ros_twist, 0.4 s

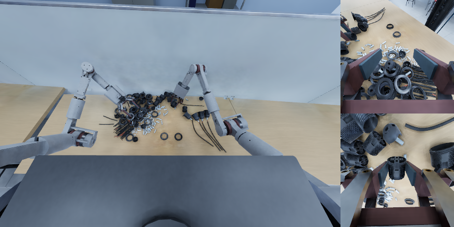R 597 -39 52, -7 29 -96, -49 -84 -22, 36. L 473 223 137, -41 -65 -64, -84 54 0, 67. Base. Head 0 60. Camera 117 -2 744, 50 -1 -87, 0 -100 1

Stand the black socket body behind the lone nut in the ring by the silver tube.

right_twist: {linear: {x: -0.203, y: 0.064, z: 0.043}, angular: {x: 0.64, y: -0.86, z: 1.47}}
right_gripper: {position: 0.000}
left_twist: {linear: {x: 0.000, y: 0.000, z: 0.000}, angular: {x: 0.00, y: 0.00, z: 0.00}}
left_gripper: {position: 0.068}
cmd_vel: {linear: {x: 0.000, y: 0.000}, angular: {z: 0.002}}
head: {pan: 0.00, tilt: 0.00}
